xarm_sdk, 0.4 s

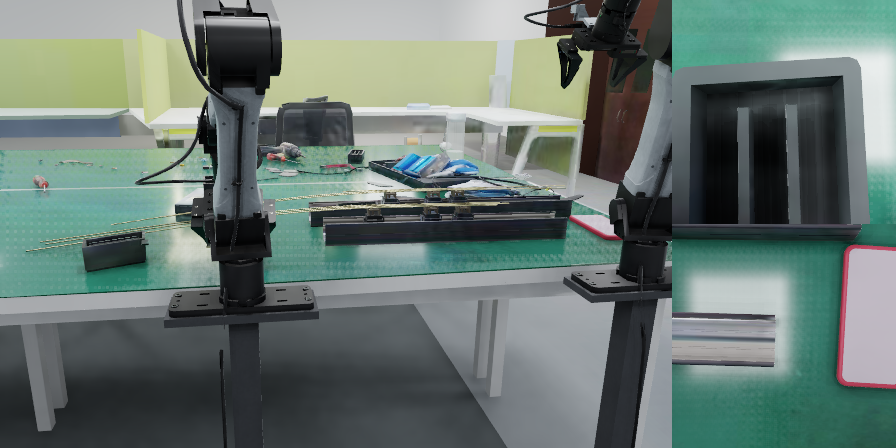R 270 -351 319, 48 -1 -88, 0 -100 1, 98. L 245 325 42, 48 -1 -88, -2 -100 -1, 98. Camera -760 284 344, 95 -14 -27, -14 -99 0
right.set_servo_cartesian([269.9, -350.8, 319.3, 179.2, -28.5, 0.2])
right.set_gripper_position(849)
left.set_servo_cartesian([244.8, 325.2, 42.2, -179.6, -28.8, -1.5])
left.set_gripper_position(846)

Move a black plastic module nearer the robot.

right.set_servo_cartesian([270.0, -350.6, 319.5, 179.3, -28.5, 0.2])
right.set_gripper_position(850)
left.set_servo_cartesian([245.3, 325.1, 41.8, -179.9, -28.8, -1.1])
left.set_gripper_position(813)
